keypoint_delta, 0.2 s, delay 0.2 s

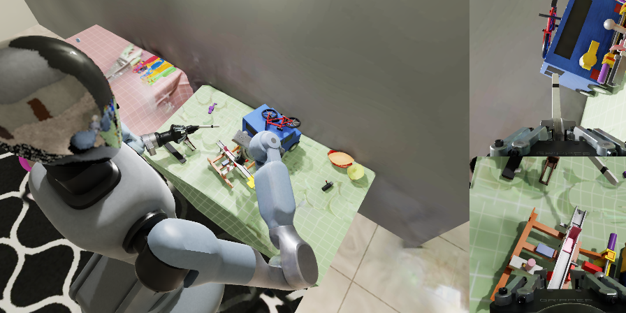R 10 954 621, -28 86 43, 51 -25 83, 27. L -168 987 800, 92 2 40, 13 93 -35, 10. Camera 1122, 0 84 55, 100 0 0

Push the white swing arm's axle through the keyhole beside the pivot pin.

R501500500497501496502499504 L519489470508488476514504461
